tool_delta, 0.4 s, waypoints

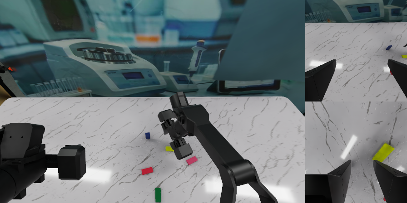R 59 566 327, -26 94 24, 39 33 -86, 36. L -230 343 172, 2 66 75, 100 0 -2, 86. Camera 619, -1 72 69, 100 1 0

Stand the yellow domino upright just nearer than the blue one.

R507529474479482553502 L500500500500500500500
